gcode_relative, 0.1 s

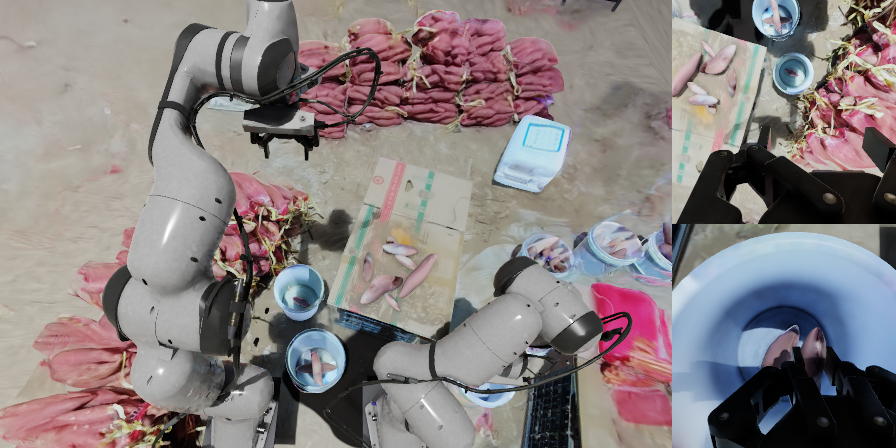R 132 -550 174, -33 3 -94, 4 100 1, 27. L 473 99 918, -8 0 -100, 0 100 0, 89. Camera -106 -26 1547, 54 0 -84, 4 -100 2

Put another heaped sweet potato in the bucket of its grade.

T1 G91 G1 X0.0 Y0.0 Z-4.8 A0.0 B0.0 C0.0 S0.1
